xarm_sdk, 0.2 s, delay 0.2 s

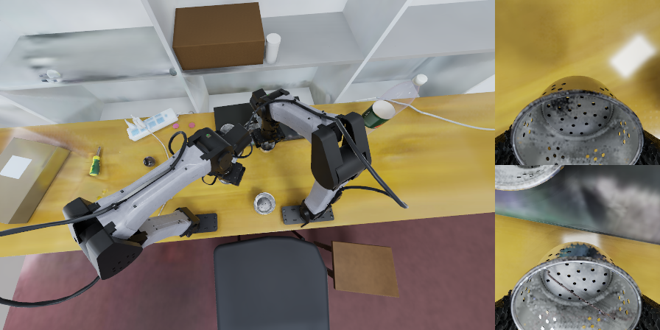R 299 -100 70, -4 -2 -100, 24 -97 1, 74. L 156 67 136, 1 0 -100, -44 -90 -1, 74. Camera 0 0 700, 32 -1 -95, -9 -100 -2
right.set_servo_cartesian([299.2, -100.4, 69.7, 179.7, 2.6, 14.1])
right.set_gripper_position(669)
left.set_servo_cartesian([156.3, 67.1, 136.5, -179.6, -0.5, -26.1])
left.set_gripper_position(667)

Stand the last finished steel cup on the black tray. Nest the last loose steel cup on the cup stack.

right.set_servo_cartesian([325.0, -124.4, 95.5, 179.9, 0.9, 12.3])
right.set_gripper_position(609)
left.set_servo_cartesian([118.4, 30.2, 172.5, -179.8, 0.3, -29.8])
left.set_gripper_position(602)
